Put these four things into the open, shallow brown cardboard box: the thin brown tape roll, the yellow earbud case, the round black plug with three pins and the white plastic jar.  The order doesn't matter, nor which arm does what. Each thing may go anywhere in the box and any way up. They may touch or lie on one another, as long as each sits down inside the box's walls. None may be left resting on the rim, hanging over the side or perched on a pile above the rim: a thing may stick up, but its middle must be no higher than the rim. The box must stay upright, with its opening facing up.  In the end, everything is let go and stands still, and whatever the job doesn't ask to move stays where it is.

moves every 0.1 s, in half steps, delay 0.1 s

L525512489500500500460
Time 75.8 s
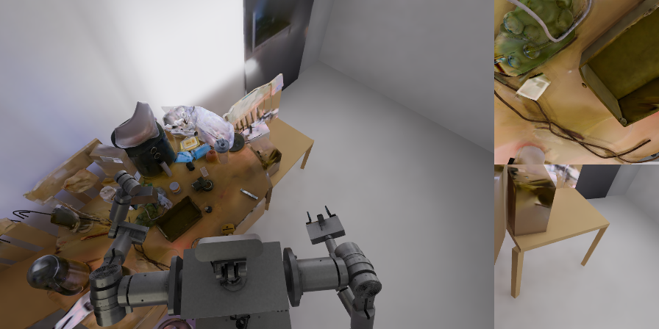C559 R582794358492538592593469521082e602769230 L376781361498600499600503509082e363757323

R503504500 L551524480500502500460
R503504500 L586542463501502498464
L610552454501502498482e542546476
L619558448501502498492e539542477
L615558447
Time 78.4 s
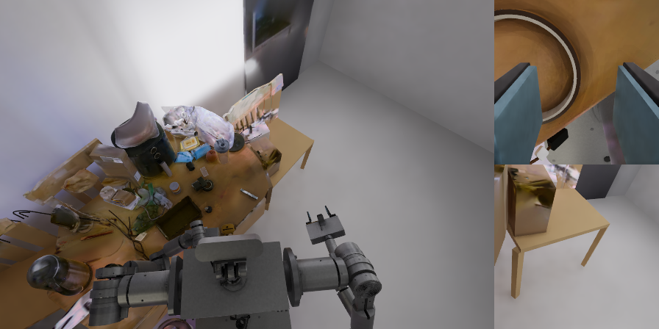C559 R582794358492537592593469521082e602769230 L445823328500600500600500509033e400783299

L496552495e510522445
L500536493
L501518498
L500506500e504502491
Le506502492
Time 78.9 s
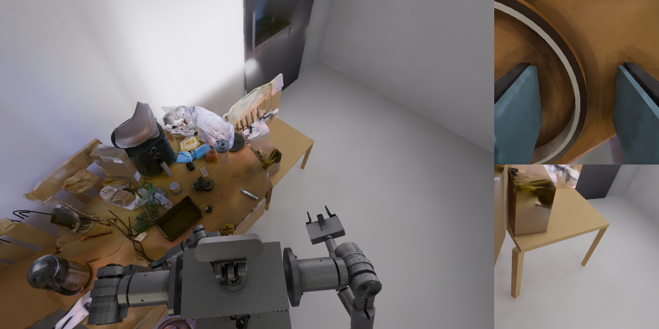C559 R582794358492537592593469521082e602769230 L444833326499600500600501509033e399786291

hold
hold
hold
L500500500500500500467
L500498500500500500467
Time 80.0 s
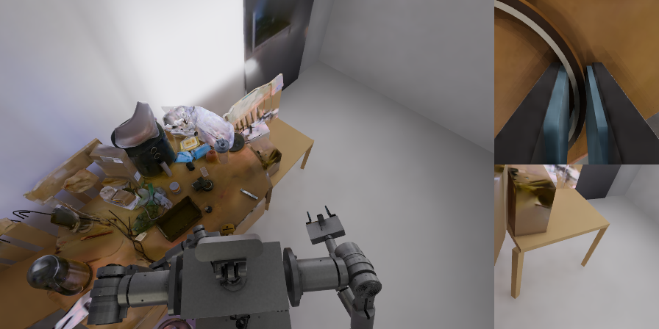C559 R582794358492537592593469521082e602769230 L444832326499600499600501509007e400786291

L487424518501494498494
L471414536501488498494e533482533
L451418564501480498494e517474552
L436426582501474498494
L420452597503470500494
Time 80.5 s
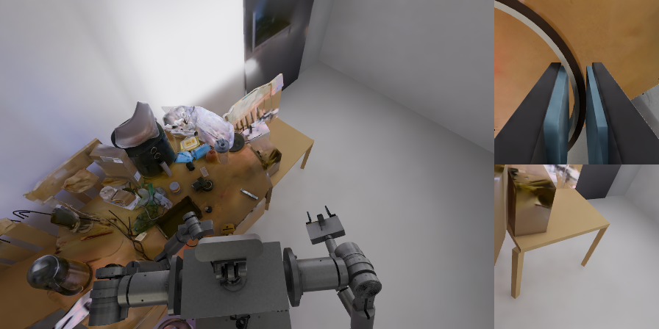C559 R582794358492537592593469521082e602769230 L436812336499600499598501520007e404782300

L415480604501468498494
L418502593500474500494e426468555
L429514582502482501494e424472544
L446516557500490503494
L464512536
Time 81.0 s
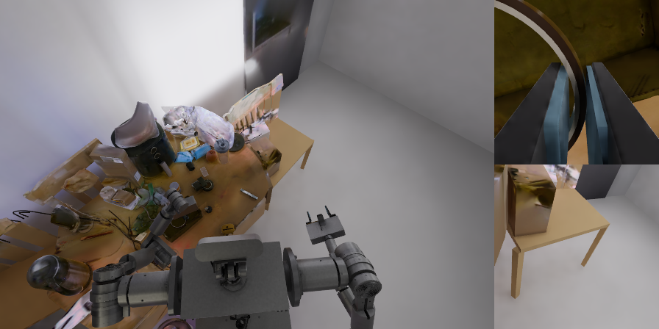C559 R582794358492537592593469521082e602769230 L416810359500600500591500542007e391774313

L484506515
L495500504
hold
hold
L502532504
L504566505
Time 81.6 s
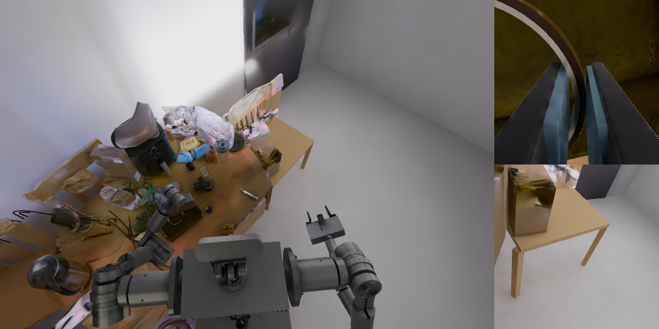C559 R582794358492537592593469521082e602769230 L413813362500600500591500542007e388773314

L501580498497498500494
L500580497
L498558496
L498538496
L498518499
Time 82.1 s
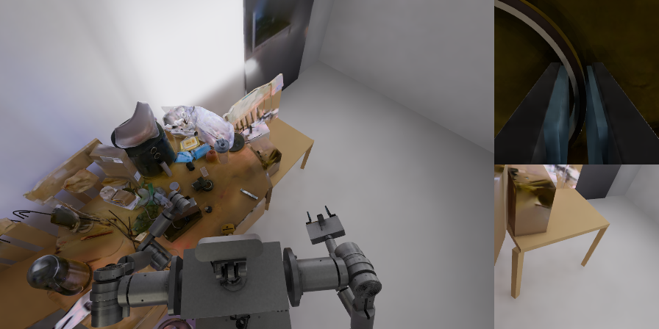C559 R582794358492537592593469521082e602769230 L414830363500600499590500543007e387777309

L498504499
hold
hold
L500500500500500500540
L500498500500500500540
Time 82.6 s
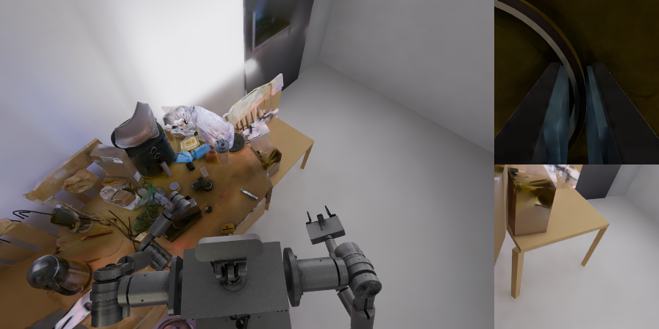C559 R582794358492537592593469521082e602769230 L414831363500600499590500543013e387777309

L500470500500500500527
L500444500502500501508
L496412512507522500500
L492390521511542498500
L465420569513552499500
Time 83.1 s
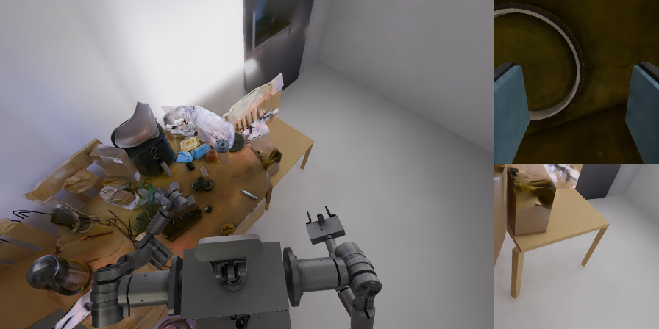C559 R582794358492537592593469521082e602769230 L413817364500600501595500532046e385773313

L445456611514556501500
L430478624515554503500
L430488624515554503500
L435492611512544501500
L441492598509534501500
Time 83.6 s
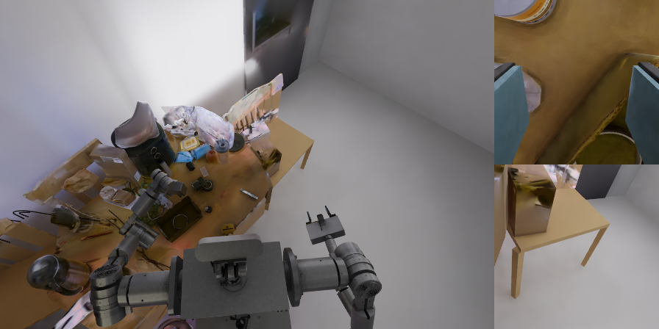C559 R582794358492537592593469521082e602769230 L399809392504599513598499480046e372757327

L461494571504520501500
L474494546503508500500
L489496519
L498498503
hold
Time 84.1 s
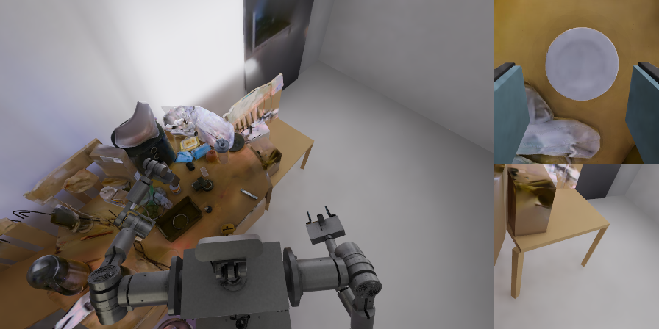C559 R582794358492537592593469521082e602769230 L392808405505599516594500467046e370747333

hold
hold
L503528502499502502532
L508556506499502502532
L508568503500500500518
L505568504
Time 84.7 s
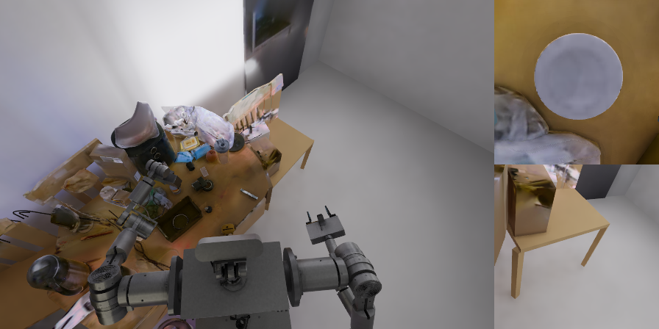C559 R582794358492537592593469521082e602769230 L393815406506599516594500466077e372748333

L502552501
L502536501
L502518501
hold
hold
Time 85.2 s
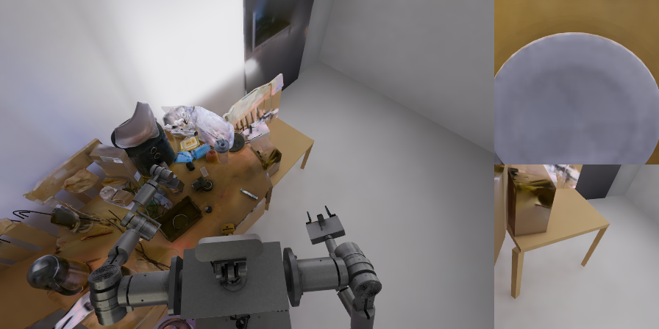C559 R582794358492537592593469521082e602769230 L393825406506599516594500467078e375750332

hold
L500500500500500500460
L498500499499500502460
L500500500500500500460
L500500500500500500460
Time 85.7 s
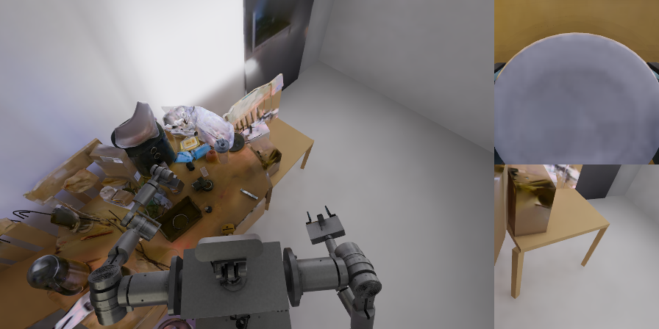C559 R582794358492537592593469521082e602769230 L393825406505599516594500466053e375750332

L498500499500500500460
L500500500500500500460
L500466497500502500490
L499434494500504500490
L518408469500514500490
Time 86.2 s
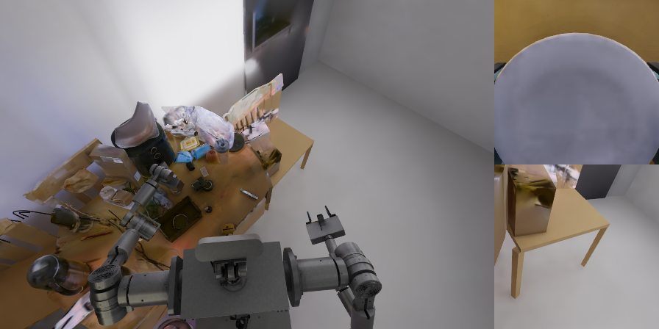C559 R582794358492537592593469521082e602769230 L393821405505599515593501464053e374751332

L540392438500524500490
L559416415503532500490
L574446398501536498490
L572486397500530500490
L568514406500522500490
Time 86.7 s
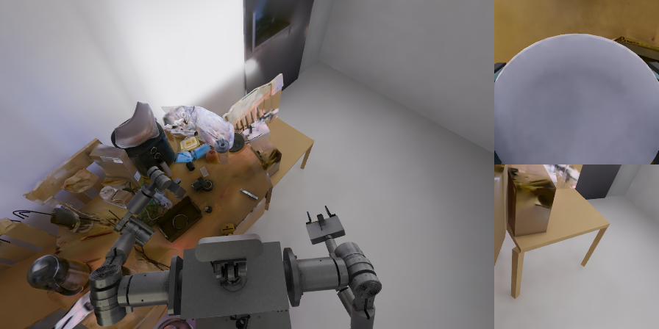C559 R582794358492537592593469521082e602769230 L407800386510599514582500443053e369755327

L549522429498512499490
L532518456500506500490
L515508479
L505502494
hold
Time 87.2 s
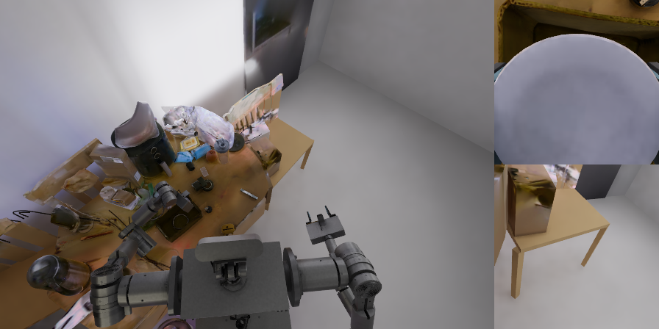C559 R582794358492537592593469521082e602769230 L417804372510599513577500436053e371763322

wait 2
L497530500
L493558503
L494570498
L497568498
L498550496
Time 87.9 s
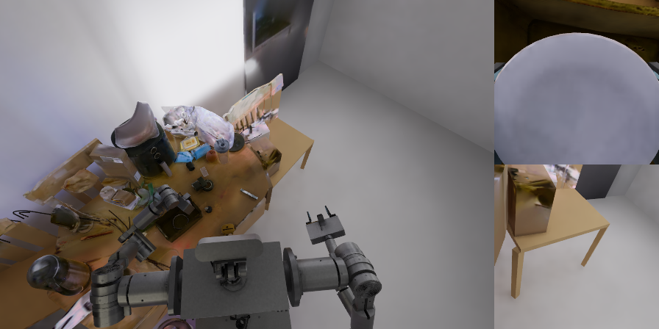C559 R582794358492537592593469521082e602769230 L416814373511599513577500436053e370766318

L498534496
L500516500
L500504500
hold
hold
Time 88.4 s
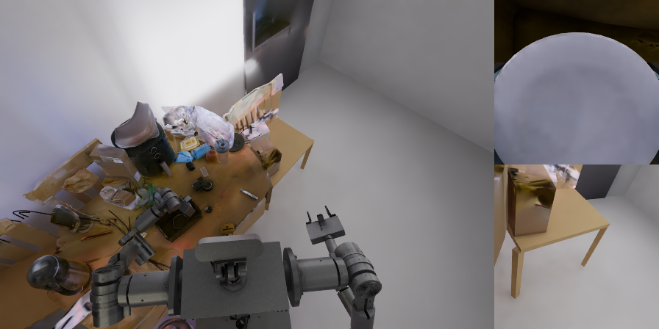C559 R582794358492537592593469521082e602769230 L416821373510599513577500437053e370768316

L501500498500500500514
L500498500500500500513
L500468500497500500510
L500440500
L552442510493506507500
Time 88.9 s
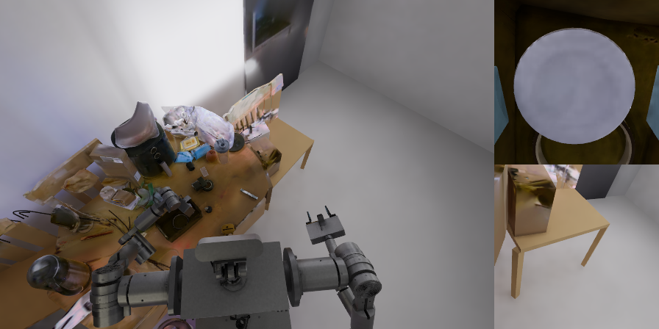C559 R582794358492537592593469521082e602769230 L415817372509599512577500436066e372766318

L604456513486510512500
L617492516489510512500
L607528516489508512500
L571538507490504507500
L542530503
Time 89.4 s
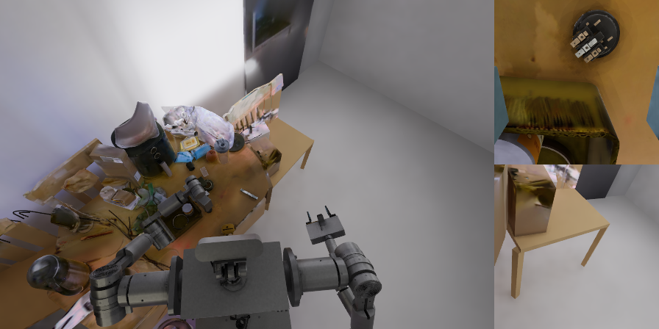C559 R582794358492537592593469521082e602769230 L439815375501600500573500432066e394757330

L514516501
L506504499
hold
hold
L501524498499502502494
L504550498499502502494
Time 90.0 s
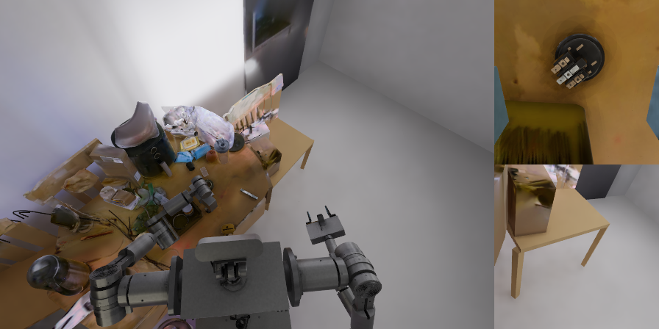C559 R582794358492537592593469521082e602769230 L442818376500600499573500431064e399756331

L504558495
L502556497
L500542497
L498530499
L500516500
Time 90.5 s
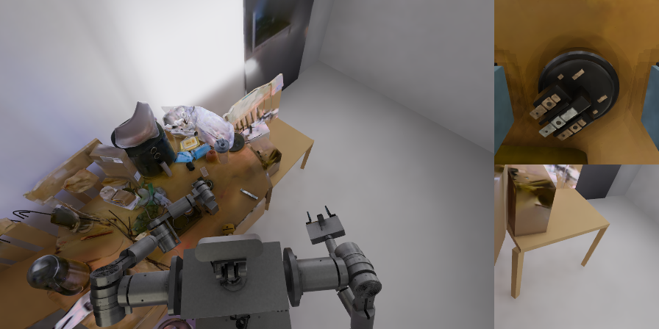C559 R582794358492537592593469521082e602769230 L442831375499600499572500431061e400759328

Le507508493
Le506508492
hold
hold
hold
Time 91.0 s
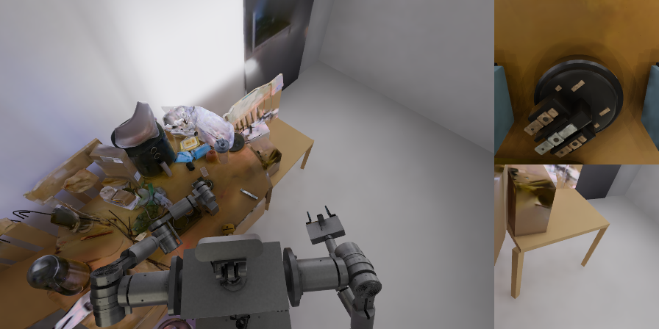C559 R582794358492537592593469521082e602769230 L443832376499600499572500431061e402760327

L500500500500500500460
L500500500500500500460
L500500500500500500460
L500500500500500500461
L500500500500500500461
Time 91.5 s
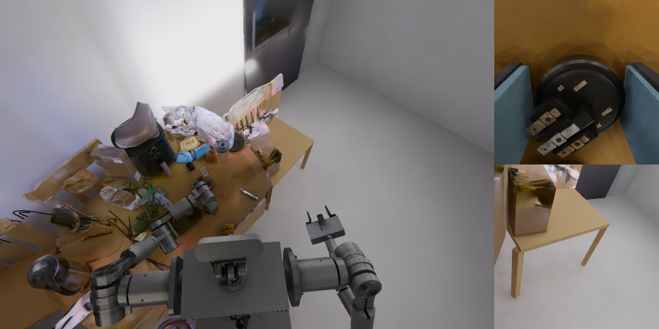C559 R582794358492537592593469521082e602769230 L443832376499600499572500431040e402760328

L500500500500500500461
L500470500
L500440500
L500408503500500503490
L499388502500498507490
L459402482498498513490
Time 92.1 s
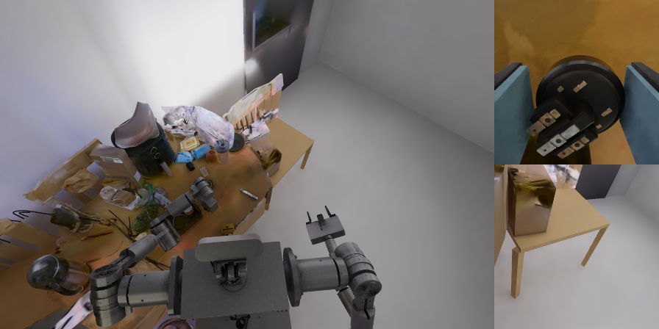C559 R582794358492537592593469521082e602769230 L442818375496600498572501430040e400757329

L417426462496500519490
L388470451494498518490
L378502446495498516490
L373516440494498518490
L375516441494498515490
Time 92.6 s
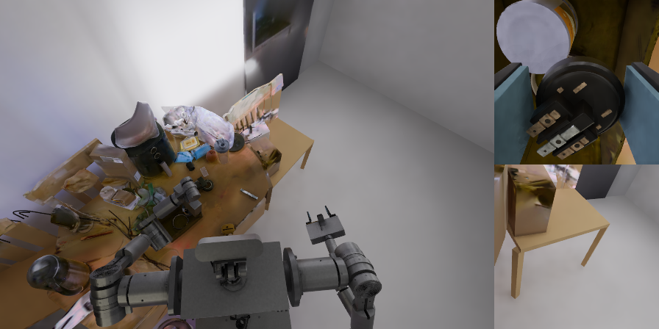C559 R582794358492537592593469521082e602769230 L417806364481598494572510431040e388759328

L386516447496500512490
L398514450497500510490
L427510464497498508490
L454506479
L480502490
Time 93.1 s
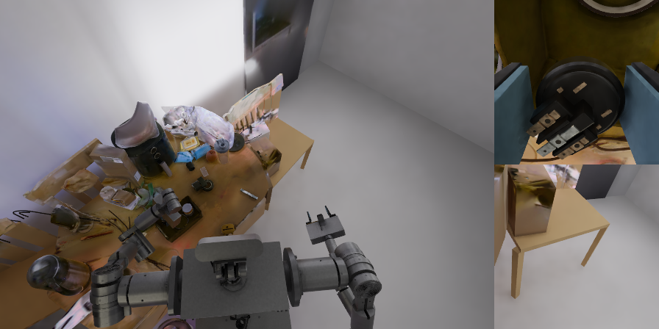C559 R582794358492537592593469521082e602769230 L392809351472595490572514432040e370765319

L494502495
hold
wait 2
L500528500
L501556498
L500566497
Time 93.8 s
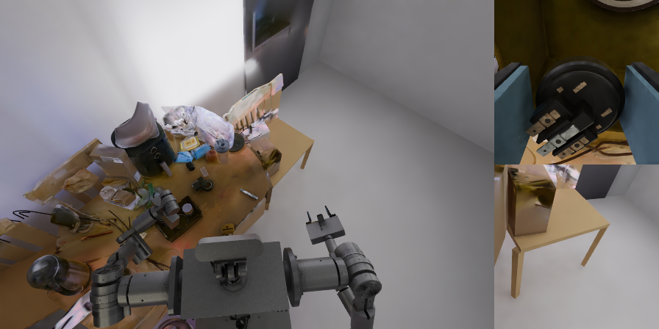C559 R582794358492537592593469521082e602769230 L391814351472596491572514432040e368767317

L500566497
L497548498e512524477
L497532498e514522481
L502516497
L501504498
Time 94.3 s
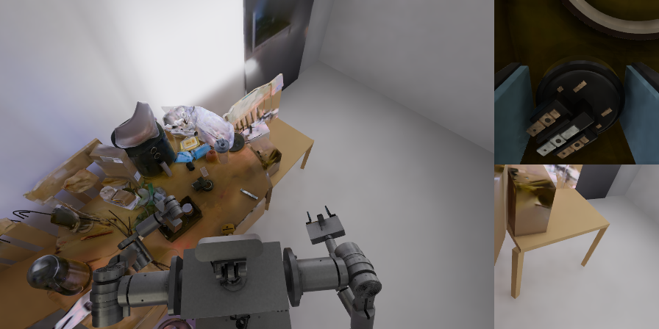C559 R582794358492537592593469521082e602769230 L390826350471595490572514432040e369771312

hold
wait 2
L500500500500500500514
L500498500500500500512
L500470500500502500509
L500444500
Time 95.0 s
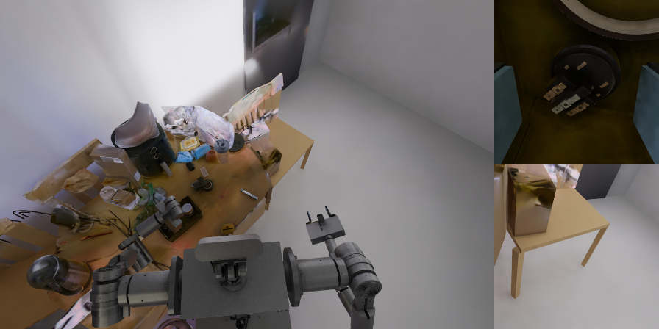C559 R582794358492537592593469521082e602769230 L390825350471595490571514431053e370771312

L532426501500516493500e525492520
L562416500501528488500e539490528
L601450497501530486500
L628484497501528486500
L637498491501532486500
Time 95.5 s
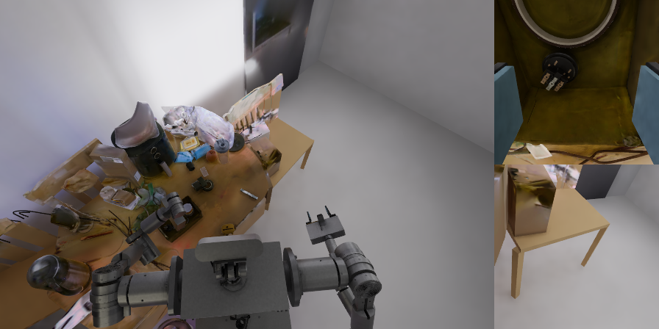C559 R582794358492537592593469521082e602769230 L406810350478597495558509419052e379769318

L637502491501536486500
L637504491499536484500
L637502491499536484500e589496500
L636500493499532487500e591492497
L640502490499530487500
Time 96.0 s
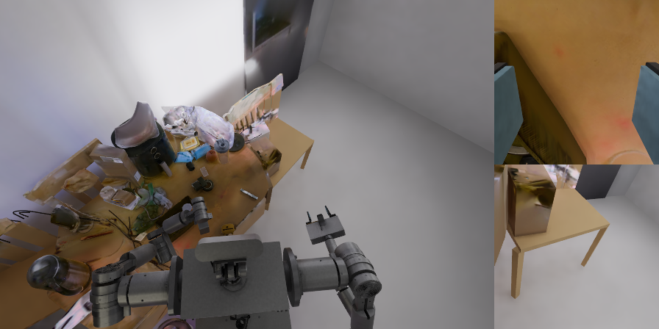C559 R582794358492537592593469521082e602769230 L443811347491600499531502405052e400768320

L623502490500524490500
L606500493499518492500
L575500495499512494500
L547500497500508497500e535488496
L521500498e518496496
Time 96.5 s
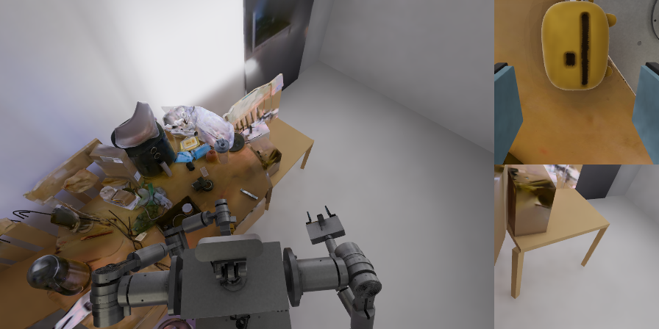C559 R582794358492537592593469521082e602769230 L470812345499600500514500401052e417763321

L506498499
hold
hold
L497530500503498500530
L492560501503498500530
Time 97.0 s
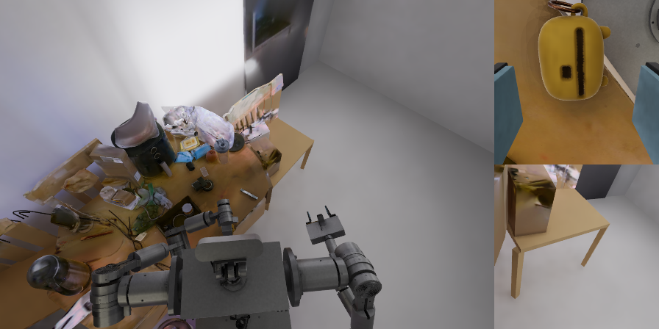C559 R582794358492537592593469521082e602769230 L472812346499600500512500401059e419763320

L491574499499500502516
L496576499e501530468
L497556498e507526466
L499538494
L501516498
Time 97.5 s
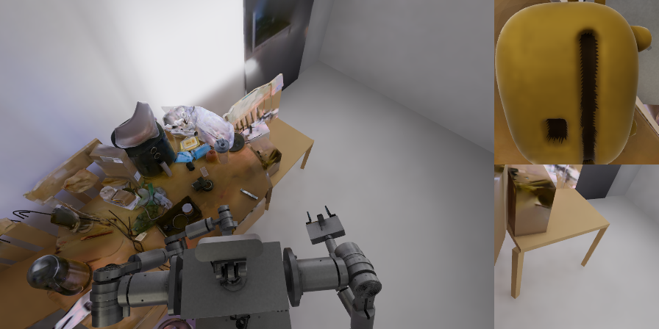C559 R582794358492537592593469521082e602769230 L470829345498600500513500401081e417769314

hold
hold
hold
L500500500500500500460
L500500500500500500460
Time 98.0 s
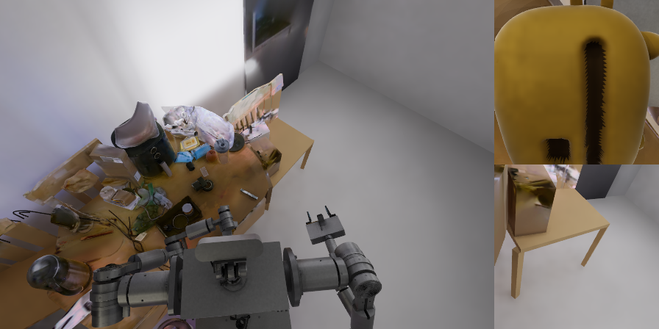C559 R582794358492537592593469521082e602769230 L471830346499600500513500401074e417769314

L500500500500500500460
L500500500500500500460
L500500500500500500460
L500500500500500500460
L494474501
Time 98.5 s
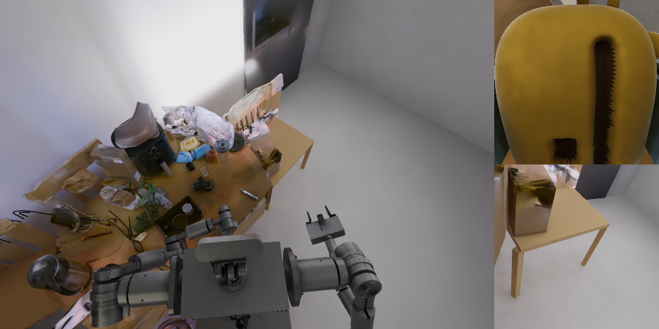C559 R582794358492537592593469521082e602769230 L471830346499600500513501401052e417769314

L492448501
L453432510
L414428517
L390436522e435510512
L386438521e430506511
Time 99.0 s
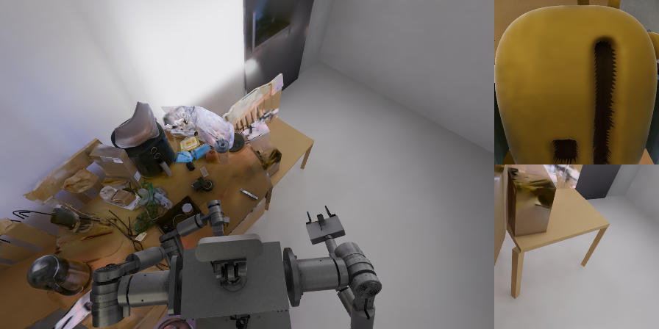C559 R582794358492537592593469521082e602769230 L458815347499600500513500401052e409769317

L380456522
L374470524
L369486524
L369498524
L384508520
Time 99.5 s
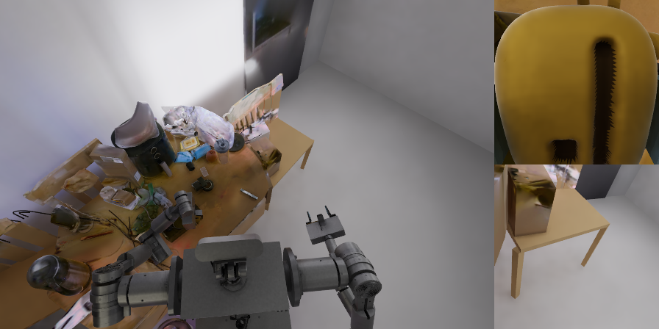C559 R582794358492537592593469521082e602769230 L425807353499600500512500401052e388770318

L398514518
L427512512
L451506506
L478502504
L494502501
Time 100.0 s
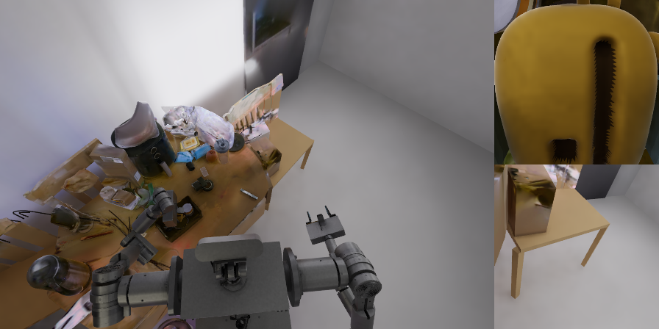C559 R582794358492537592593469521082e602769230 L405809357499600500513500401052e372769315

hold
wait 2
L500530500
L500562500
L498576496
L498578496
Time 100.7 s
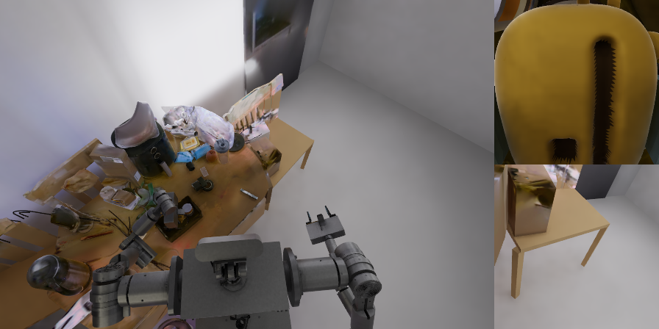C559 R582794358492537592593469521082e602769230 L405817357499600501513501401052e370771312

L498556496
L498536496
L500518500
L500504500
hold
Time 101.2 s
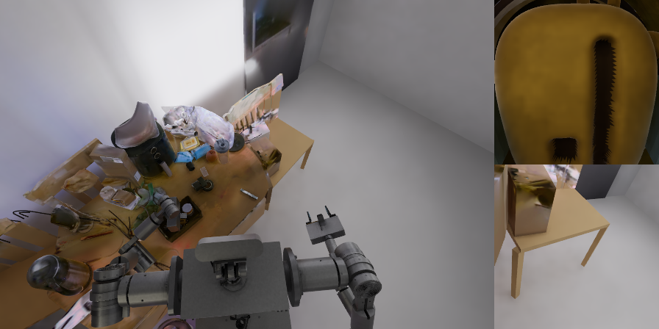C559 R582794358492537592593469521082e602769230 L405828356499600500513500401052e370774308

hold
L500500500498500499516
L500498500498500499516
L500472500500500500512
L498446499
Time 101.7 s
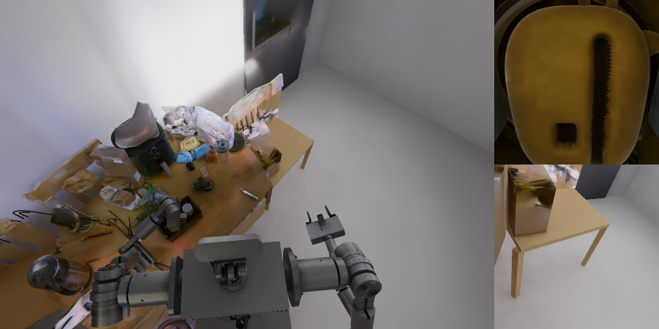C559 R582794358492537592593469521082e602769230 L405827356499600499513500401067e370774309

L500426503
L502416504
L526422526
L548432547
L542452541
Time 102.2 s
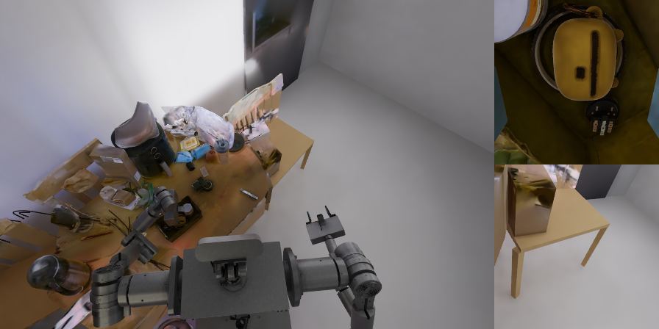C559 R582794358492537592593469521082e602769230 L408808360499600500513500401067e373768317

L529470528
L513488512
L505496504
hold
hold
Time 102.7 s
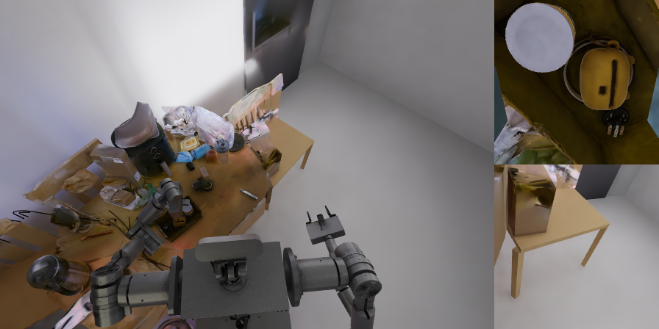C559 R582794358492537592593469521082e602769230 L413803365499600500513500401067e379763324

hold
hold
hold
hold
hold
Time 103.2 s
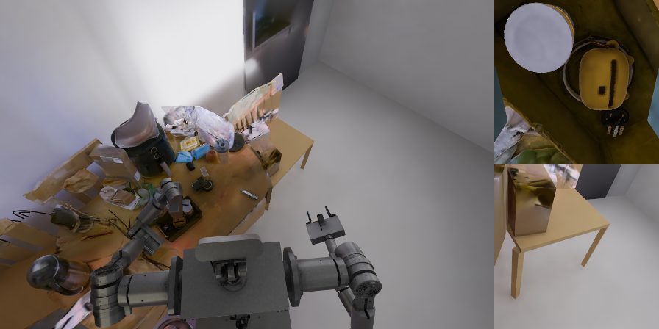C559 R582794358492537592593469521082e602769230 L413803364499600500513500401067e379763324

hold
hold
hold
hold
hold
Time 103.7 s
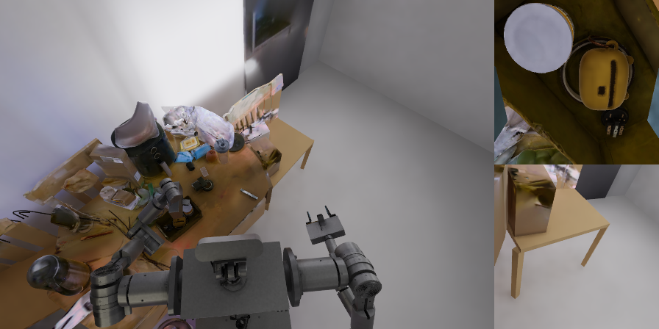C559 R582794358492537592593469521082e602769230 L413803364499600500513500401067e379763324

done
